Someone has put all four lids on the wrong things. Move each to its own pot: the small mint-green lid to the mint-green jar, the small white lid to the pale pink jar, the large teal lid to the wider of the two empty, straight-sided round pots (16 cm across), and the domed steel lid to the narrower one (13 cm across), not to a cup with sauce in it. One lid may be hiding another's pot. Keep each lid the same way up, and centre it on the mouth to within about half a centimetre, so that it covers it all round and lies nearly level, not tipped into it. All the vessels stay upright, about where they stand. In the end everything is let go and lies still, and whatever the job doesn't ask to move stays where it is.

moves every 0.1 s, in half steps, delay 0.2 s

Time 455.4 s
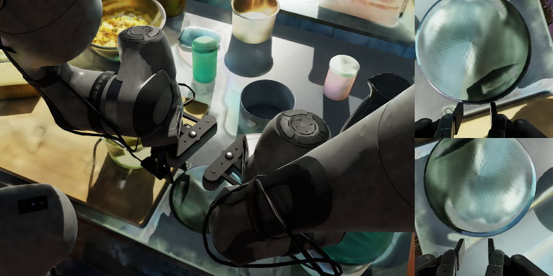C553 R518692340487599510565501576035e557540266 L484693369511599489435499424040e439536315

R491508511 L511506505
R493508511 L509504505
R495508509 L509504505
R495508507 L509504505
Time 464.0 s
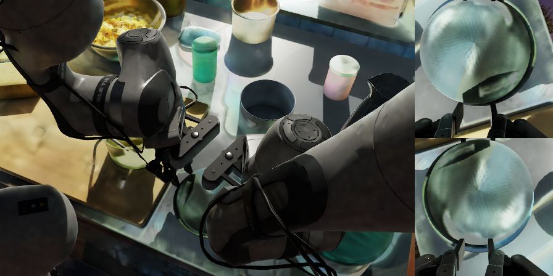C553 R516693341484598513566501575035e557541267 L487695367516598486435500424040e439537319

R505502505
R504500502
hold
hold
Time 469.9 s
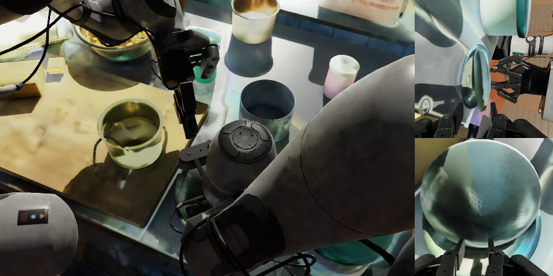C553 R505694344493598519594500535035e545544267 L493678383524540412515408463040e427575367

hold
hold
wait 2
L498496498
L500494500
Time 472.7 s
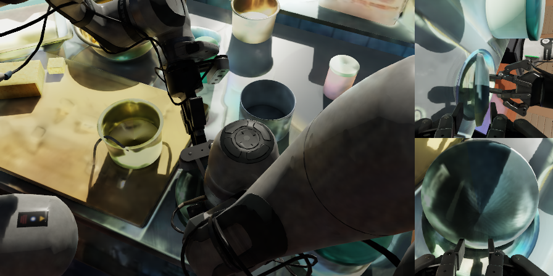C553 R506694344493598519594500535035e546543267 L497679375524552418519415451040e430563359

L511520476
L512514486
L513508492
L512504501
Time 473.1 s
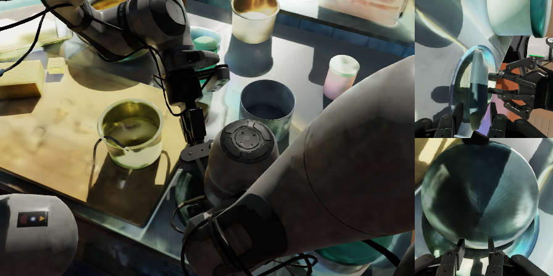C553 R506694344493598519594500535035e546543267 L497681370524554419520416449040e431560356

L512502503
L512502503
L512502503
L510500501
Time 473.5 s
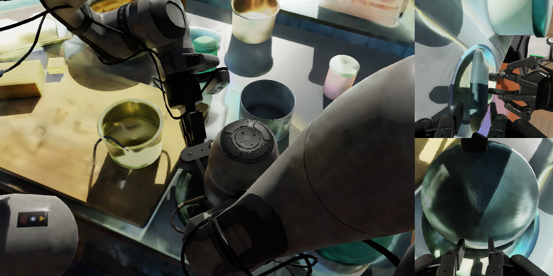C553 R506694344493598519594500535035e546543267 L497682370524555420520416449040e431560356

L506500501
hold
hold
hold
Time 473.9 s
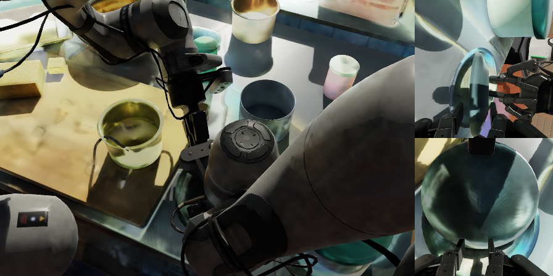C553 R506694344493598519594500535035e546543267 L499682370524556420520417448040e431560356

hold
L498500500500500500460
L498500500500500500460
L498500500500500500464
L500500500500500500475
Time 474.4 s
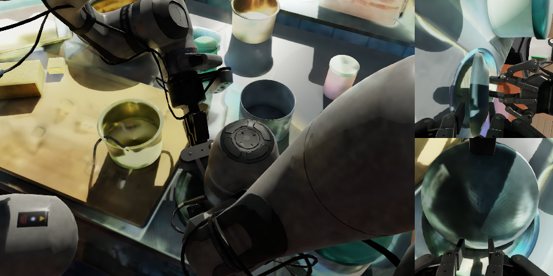C553 R506694344493598519594500535035e546543267 L499682370524556420520417448031e431560356

L500500500500500500485
L500500500500500500490
L500500500500500500490
L500500500500500500490
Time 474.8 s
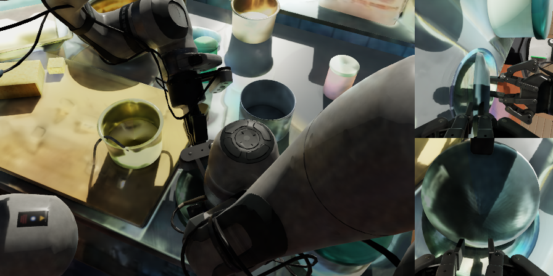C553 R506694344493598519594500535035e546543267 L499682370524556420520417448011e431560356

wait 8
R502486496
R507474489
R514466484498494500500
R523462477496490498500
R535468474494480497500 L497486504494500497490
R541478471493474495500 L495470511487500493490
R551488468489464495500 L492448519479500490490
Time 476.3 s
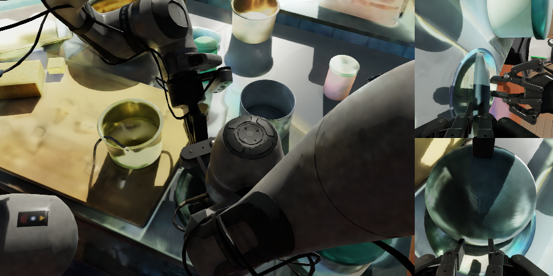C553 R508690344493598518592499539035e548542265 L499682370524556420520417448011e430560356

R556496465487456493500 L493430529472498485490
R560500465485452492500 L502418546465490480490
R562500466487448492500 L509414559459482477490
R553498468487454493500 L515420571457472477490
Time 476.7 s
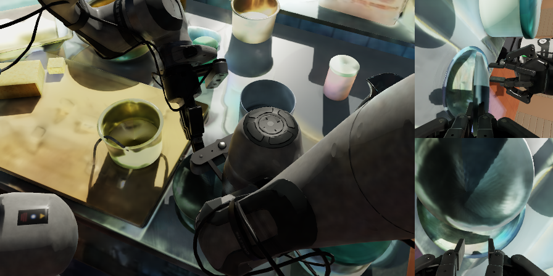C553 R515690341494599513584498554035e552540263 L497675371527550417518413454010e429560356

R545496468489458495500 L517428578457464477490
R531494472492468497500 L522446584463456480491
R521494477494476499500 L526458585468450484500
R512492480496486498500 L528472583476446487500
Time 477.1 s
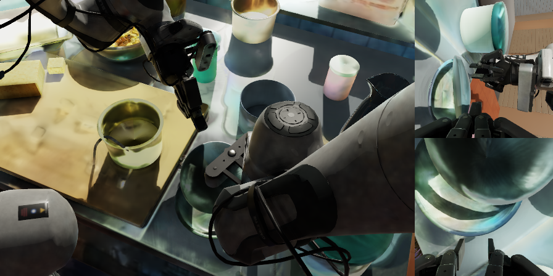C553 R524691338496600505567499574035e555539263 L499663381547531417514405473000e423564359

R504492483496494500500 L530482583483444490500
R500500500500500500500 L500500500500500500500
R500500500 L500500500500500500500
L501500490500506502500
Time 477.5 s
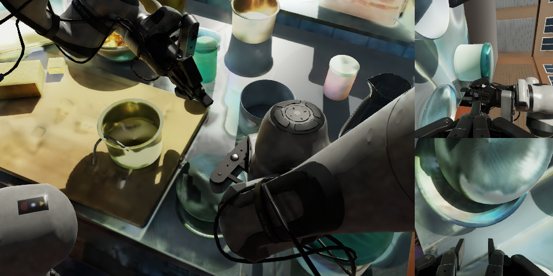C553 R525691337497600504563499578035e556539263 L502660392566521428513402483000e418566360

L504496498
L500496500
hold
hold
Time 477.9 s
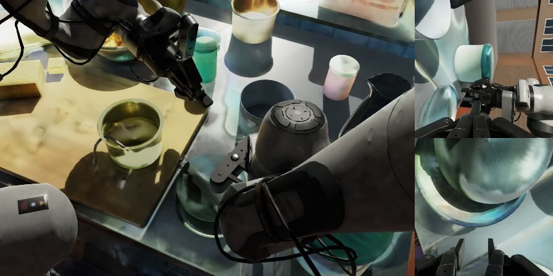C553 R526691337497600504563499578035e556539263 L502660391566522428513402483000e418566360

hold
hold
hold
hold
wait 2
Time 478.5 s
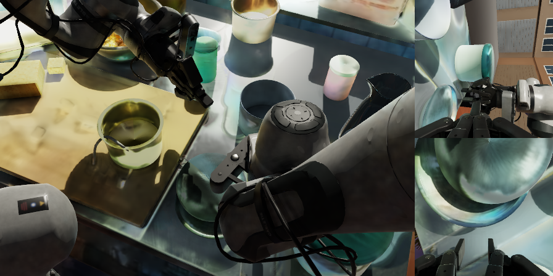C553 R526691337497600503563499578035e556539263 L502660391565522428514403482000e418566360

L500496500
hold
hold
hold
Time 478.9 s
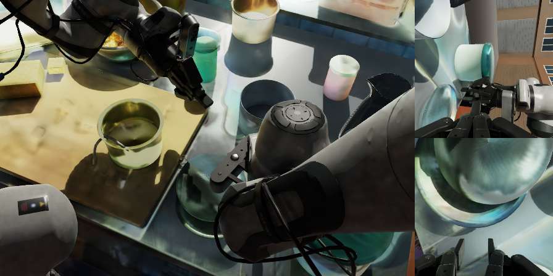C553 R525691337496600504563499577035e556539263 L502660391565522428514402483000e418566360

hold
L496506498502508500540
L493514493504516500540
L486530482506532501540
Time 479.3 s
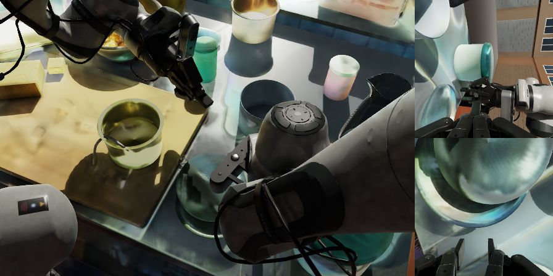C553 R525692337496600504564499577035e556539263 L502660391565522427513402483002e419566360

L479548472510546503540
L476564469510556503530
L474574469512560501521
L479588472510552501511
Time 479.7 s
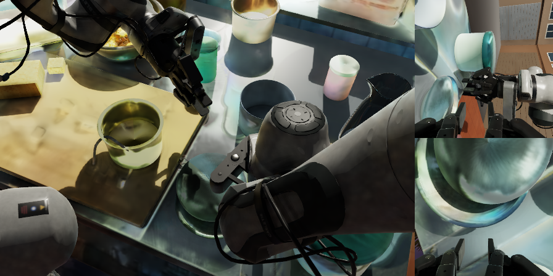C553 R525692337496600504564499577035e556539263 L500662386552526418513403478043e422568362

L481600476508544499500
L486598482504528498500
L488594487502518496500
L489578493501510494500
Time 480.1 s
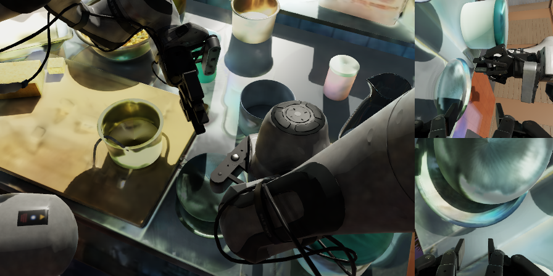C553 R525692337496600504564499577035e556539263 L498671381533530411510405472055e427574366

L490568499503506494500
L493550505505504495500
L497540508507504495500
L497532508508504497500
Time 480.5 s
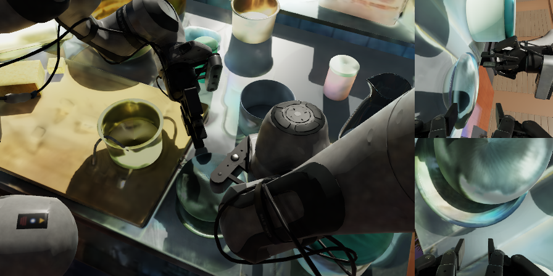C553 R525692337496600504563499577035e556539263 L497679379530527409508404474055e429580369

L499528508508506497500
L497528506508506497500
L497528506508504497500
L500526504506504497500
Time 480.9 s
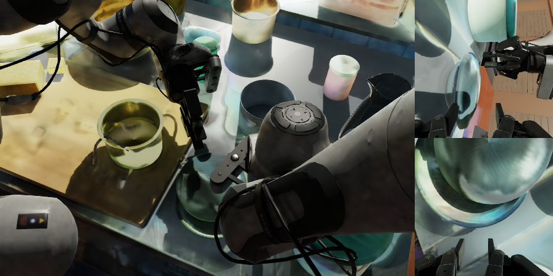C553 R525692337496600504563499577035e556539263 L497680379530528409508404474055e429581370

L502518504
L502508502
L504502502
hold
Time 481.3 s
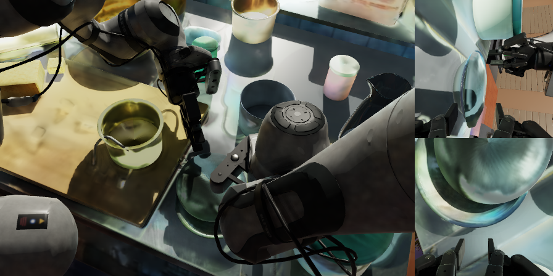C553 R525692337496600504563499577035e556539263 L497684380528530409507405471055e429582370

L500496500
L498496500
L498496498
L498496498
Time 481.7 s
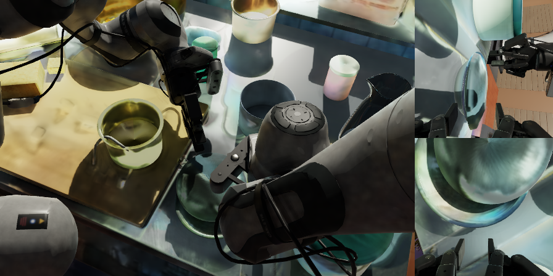C553 R525691337496600504563499577035e556539263 L497684380528530409506405471055e430583371

L498496498
L498496498
L498496498
L498496498
L498496498
L498498496
L500498496
L500498496
L501504490500500500490
L502510484500500500490
L505514475500500500493
L509516471
L510514469
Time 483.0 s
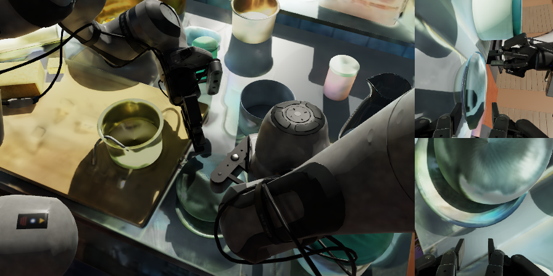C553 R525691337496600504563499577035e556539263 L497684379528529409506404471044e429583370

L510514467
L510510469
L509508471
L506504479
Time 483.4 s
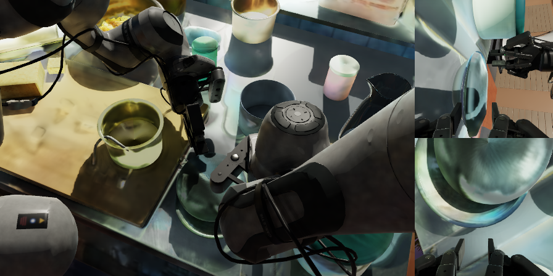C553 R525691337496600504563499577035e556539263 L498686375527529408506404472044e429583370

L505502487
L503500494
L504500498
L504500500503496496500
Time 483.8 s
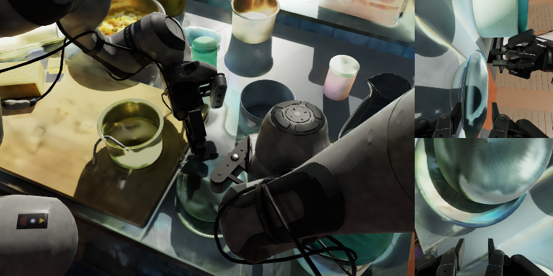C553 R525691337496600504563499577035e556539263 L499687372527529408507404472044e430582370

L504500500
L504498500
L504496500
L504496500
